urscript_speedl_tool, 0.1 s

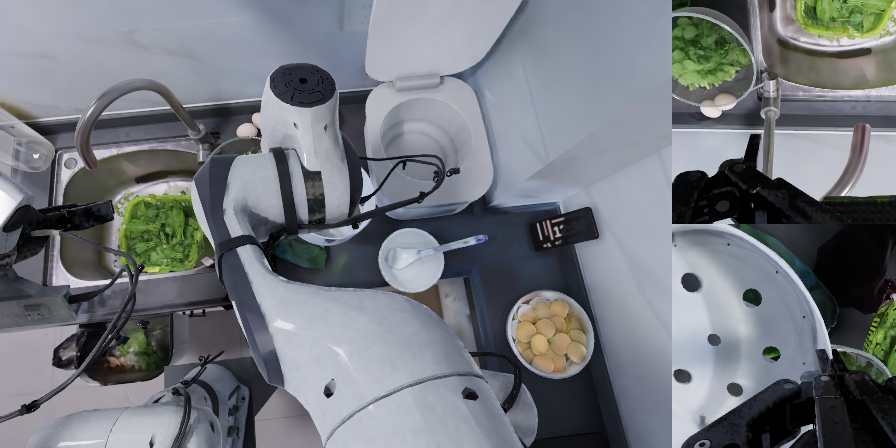R -96 663 199, -18 98 -9, -92 -20 -34, 3. L -383 528 151, -3 89 45, -99 3 -12, 88. Camera 913, 0 97 24, 100 0 0

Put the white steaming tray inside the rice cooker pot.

speedl(in_tool([-0.048, -0.115, -0.163, 0.01, -0.05, 0.15]), a=5) # right
rq_move(254) # right
speedl(in_tool([0.000, 0.000, 0.000, 0.00, 0.00, 0.00]), a=5) # left
rq_move(0) # left
